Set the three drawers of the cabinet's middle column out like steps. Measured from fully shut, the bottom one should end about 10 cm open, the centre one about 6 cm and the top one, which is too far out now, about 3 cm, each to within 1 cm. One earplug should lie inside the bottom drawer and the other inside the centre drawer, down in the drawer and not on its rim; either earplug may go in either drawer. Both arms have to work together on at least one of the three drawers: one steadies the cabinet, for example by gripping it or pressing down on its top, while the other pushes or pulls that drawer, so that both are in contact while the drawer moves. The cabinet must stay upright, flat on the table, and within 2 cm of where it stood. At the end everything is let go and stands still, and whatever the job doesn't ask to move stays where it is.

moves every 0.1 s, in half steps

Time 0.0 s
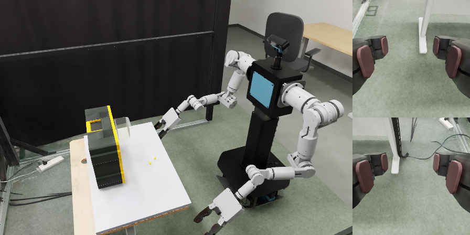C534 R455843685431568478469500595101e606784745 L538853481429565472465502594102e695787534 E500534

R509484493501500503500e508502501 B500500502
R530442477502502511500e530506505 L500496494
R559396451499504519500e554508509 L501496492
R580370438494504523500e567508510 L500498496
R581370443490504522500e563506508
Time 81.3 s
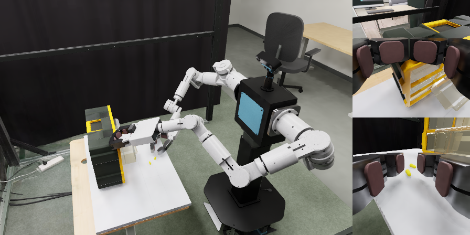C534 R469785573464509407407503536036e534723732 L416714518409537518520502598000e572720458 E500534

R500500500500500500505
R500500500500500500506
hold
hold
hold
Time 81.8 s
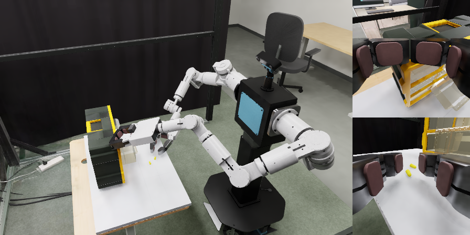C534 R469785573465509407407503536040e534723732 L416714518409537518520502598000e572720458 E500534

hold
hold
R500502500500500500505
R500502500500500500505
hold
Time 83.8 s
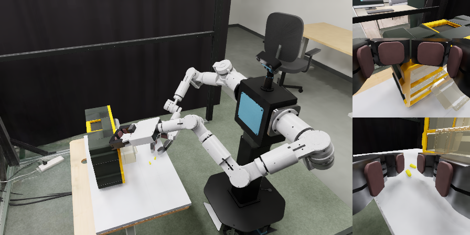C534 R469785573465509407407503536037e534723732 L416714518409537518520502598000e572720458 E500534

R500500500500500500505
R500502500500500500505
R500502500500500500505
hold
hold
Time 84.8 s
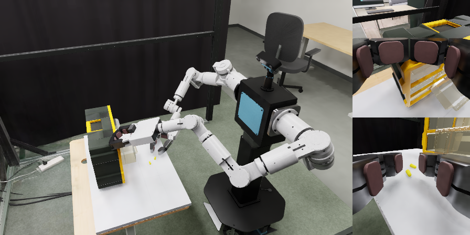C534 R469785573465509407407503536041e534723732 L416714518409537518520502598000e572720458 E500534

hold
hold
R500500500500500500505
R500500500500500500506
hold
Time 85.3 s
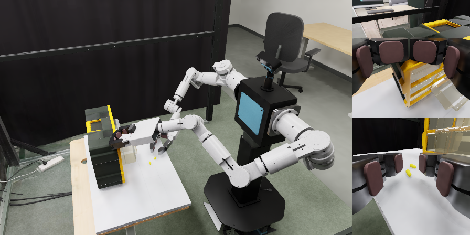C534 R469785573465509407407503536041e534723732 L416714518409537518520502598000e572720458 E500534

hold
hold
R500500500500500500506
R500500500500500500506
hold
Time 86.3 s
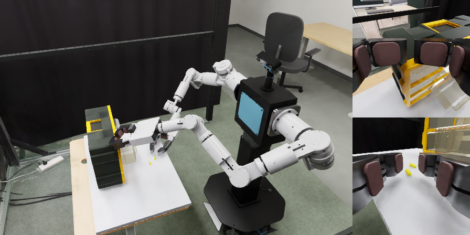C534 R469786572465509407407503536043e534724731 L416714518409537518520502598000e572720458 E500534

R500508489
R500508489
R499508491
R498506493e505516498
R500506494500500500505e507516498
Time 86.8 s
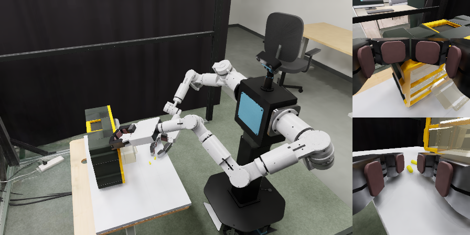C534 R469789570465509407407503536038e533727730 L416714518409537518520502598000e572720458 E500534

R500506494500500500505
R500506494500500500505
R498504495
R499504496
R499502496
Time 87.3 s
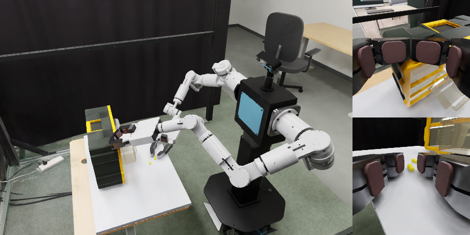C534 R469790568465510407407503536037e533728729 L416714518409537518520502598000e572720458 E500534

R499504497500500500505
R501506498500500500505
R500506500500500500505
R500504500
R500506500
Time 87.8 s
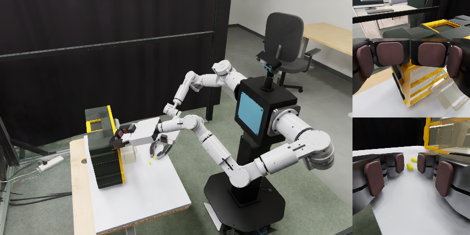C534 R468791568465509407407503536040e533729728 L416714518409537518520502598000e572720458 E500534

R500506500500500500505
R500506500
R500506500
R500506500
hold
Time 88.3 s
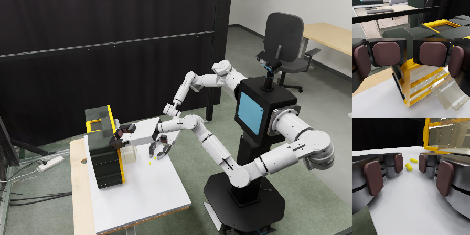C534 R468791568464509407407503536041e533730728 L416714518409537518520502598000e572720458 E500534

hold
hold
hold
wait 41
R503498499500500500478
R503500497500500500478
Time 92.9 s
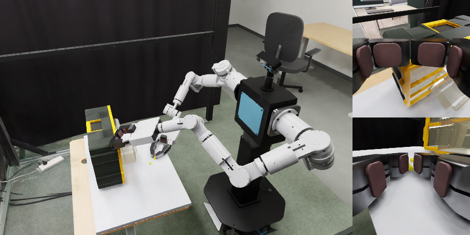C534 R468791568464509407407503536016e533730727 L416714518409537518520502598000e572720458 E500534

R501500496
hold
hold
hold
R500488500
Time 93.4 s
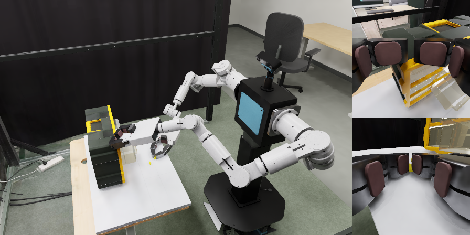C534 R468791567464509407407503536015e533730728 L416714518409537518520502598000e572720458 E500534

R500476500
R503484499
R501484504
R502476507
R502472507
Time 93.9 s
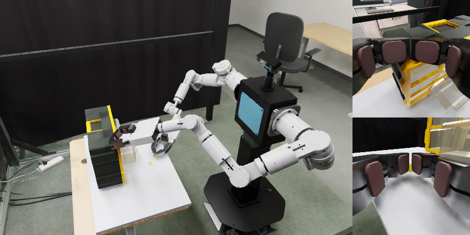C534 R470787568465510407407503536015e534727730 L416714518409537518520502598000e572720458 E500534

R502478507
R501490504
hold
hold
hold
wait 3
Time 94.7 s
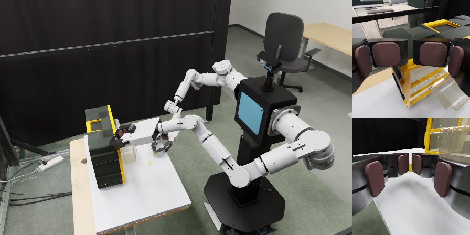C534 R470785569465510407407503536015e534725731 L416714518409537518520502598001e572720458 E500534

hold
hold
hold
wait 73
R502496494e497502497
R505484480495498502500e493508489
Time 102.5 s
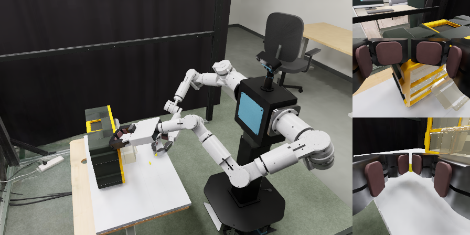C534 R470784568465509407407503535015e534726730 L416714518409537518520502598000e572720458 E500534

R510464461488498504500e487518478
R516450444484500503500e482524468
R517438434480500503500e477530458
R513424428476502507500e474536448
R507418426474504508500e473542437
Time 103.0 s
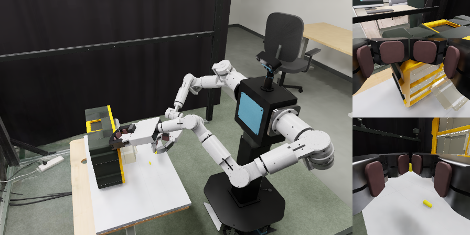C534 R472765552464489408407504536015e529733720 L416714518409537518520502598000e572720458 E500534

R500416428473508505500e474546429
R489420435475516506500e477548422
R480428444475520504500e480548414
R471442451478524501500e483548409
R463458459485530501500e491548406
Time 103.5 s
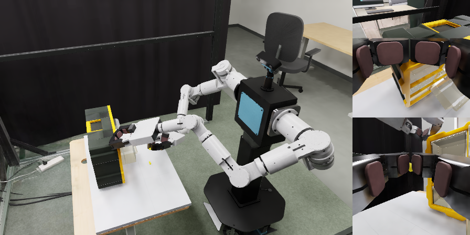C534 R464745538447467422416509553015e523745698 L416714518409537518520502598000e572720458 E500534

R460478464490532499500e497546401
R459502471495534496500e503542401
R464522477502536494500e508538401
R473536480508534490500e513532405
R480550484513532488500e517528411
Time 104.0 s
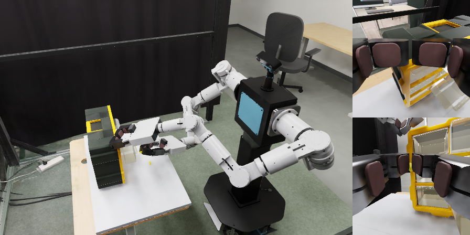C534 R453749534422472444439510579015e525755673 L416714518409537518520502598000e572720458 E500534

R490560486517530489500e522526414
R500564487519526490500e524522421
R508562490519522490500e522516431
R512556491519518490500e520512443
R515546493516514491500e518508455
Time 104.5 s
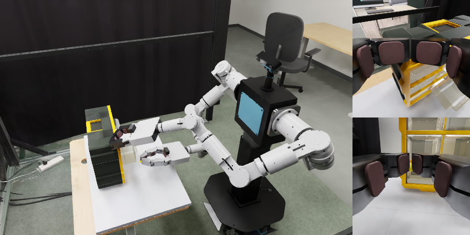C534 R452766532409489459459499591015e530760655 L416714518409537518520502598000e572720458 E500534

R514532496513508494500e513506469
R510520495508504496500e506502483
R503508499e503502492
hold
hold
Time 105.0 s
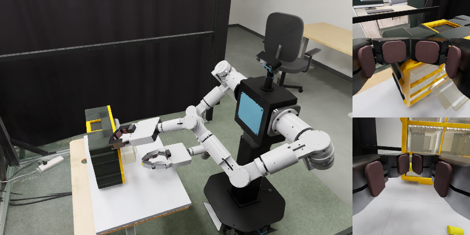C534 R454770532408493462462496592015e532760651 L416714518409537518520502598000e572720458 E500534

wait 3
R492494504500502500500e498500499
R470478519501508498500e495496496
R444460537502518494500e493490491
R422442559501526492500e491486484
R413436573502528488500e489484483
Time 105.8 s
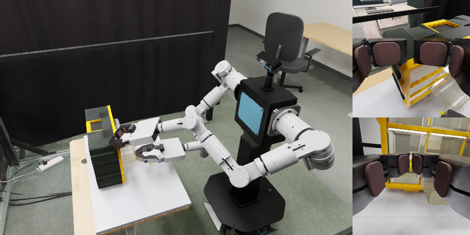C534 R441761542403498476476494597015e530758648 L416714518409537518520502598000e572720458 E500534

R407442588503532480500e488480481
R413452596503532473500e487478476
R427466593503526467500e487478476
R441484587503520463500e487478478
R460500577503512456500e487478476
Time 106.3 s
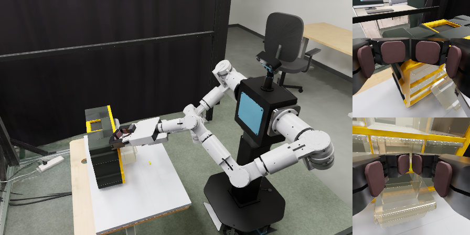C534 R420753567404529501498491600015e527753642 L416714518409537518520502598000e572720458 E500534

R482514555502504454500e490478475
R501522534497496454500e490478475
R518524510496486456500e494482476
R528522493495480460500e495484477
R535518479493478466500e497486478
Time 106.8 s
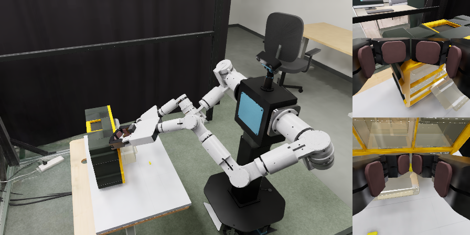C534 R424760572424564492484494599015e525748636 L416714518409537518520502598000e572720458 E500534

R537510473493476472500e498488480
R535504472493478478500e499492485
R528502476495484485500e500494489
R516500485496490492500e500498494
R506498496e501502498
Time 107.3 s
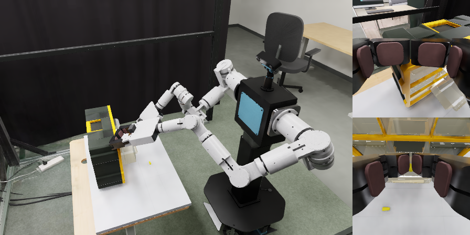C534 R431761567437574478469501595015e525745633 L416714518409537518520502598000e572720458 E500534

hold
hold
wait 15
R493510495
R486520493501500498500
R486524493501500496500
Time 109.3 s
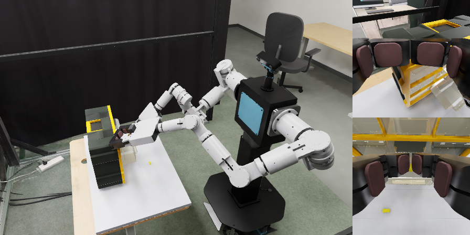C534 R429763566438575478469502595015e524745633 L416714518409537518520502598000e572720458 E500534

R487522493e484490515
R487518493501500496500e483488517
R487514502
R491512497
R491514497501500498500
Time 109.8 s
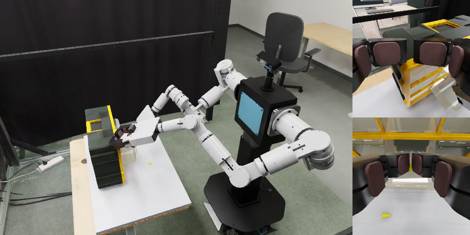C534 R426767564440577478469502595015e522744635 L416714518409537518520502598000e572720458 E500534

R491514497e489490507
R492512497501500498500e488490509
R492508499
R492508497
R495508496501502498500
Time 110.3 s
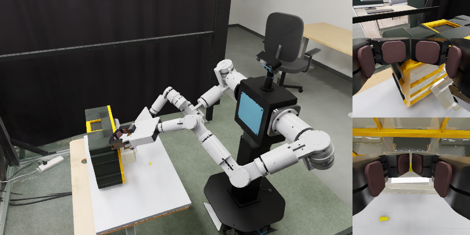C534 R424770563441578479469502595015e521743636 L416714518409537518520502598000e572720458 E500534

R494510498
R494508500
R497506497e491492507
R497506497501500498500e491490507
R496506501
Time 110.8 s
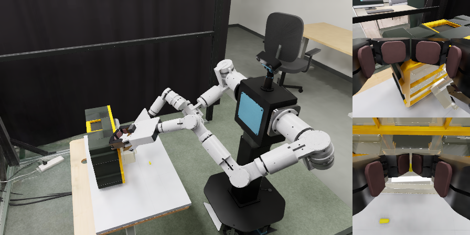C534 R423772562442579479469502595015e520741636 L416714518409537518520502598000e572720458 E500534

R496504501
R496504499
R499506497
R500506500
R499506502
